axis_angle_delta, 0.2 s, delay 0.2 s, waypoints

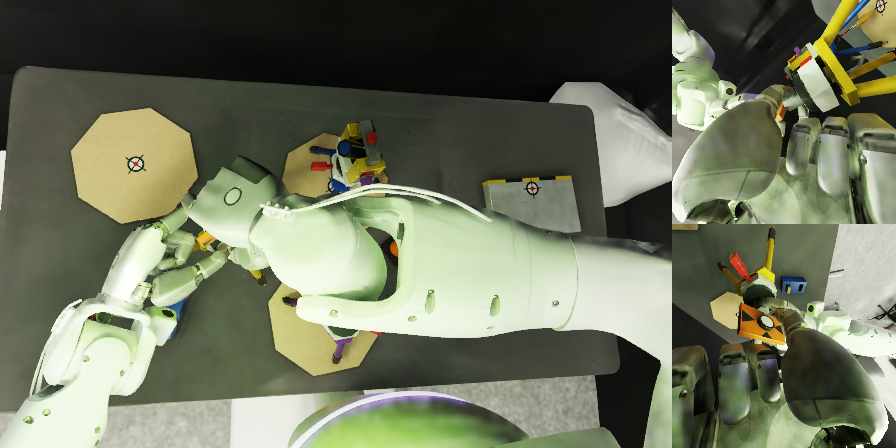R 413 185 286, 2 5 -100, -90 -44 -4, 41, tips -53 -65 201, -51 -115 200, -29 -73 101, -9 -77 96, 11 -85 87. L 415 188 237, 23 -95 -20, 97 25 -8, 20, tips -42 82 193, -44 111 194, -23 80 98, -2 81 92, 15 86 84. Camera 324 163 857, 14 -20 -97, -11 -98 19

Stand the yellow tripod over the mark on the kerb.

right position: -0.1 0.1 -0.7; rotation: 0.47 0.08 0.88 0.7; gripper: 3.7; thumb: 0.0 0.1 0.0; index: 0.0 0.0 0.0
left position: 0.0 0.0 0.0; rotation: -0.03 0.98 -0.18 0.3; gripper: 0.4; thumb: 0.0 0.0 0.0
